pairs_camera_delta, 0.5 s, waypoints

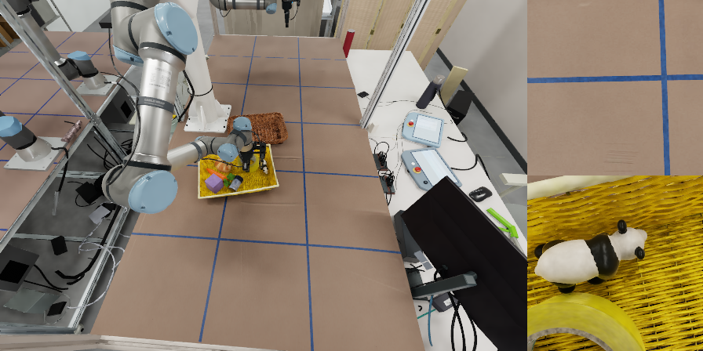R -85 -37 1186, 1 57 82, -7 82 -57, 22. L 186 -1193 1776, 10 52 85, -7 85 -52, 87. Camera 999, 0 -57 -82

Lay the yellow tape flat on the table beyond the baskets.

R: position x=+51 y=-73 z=-63 rotation rx=-0.1 ry=+0.1 rz=+0.1 grip=-22
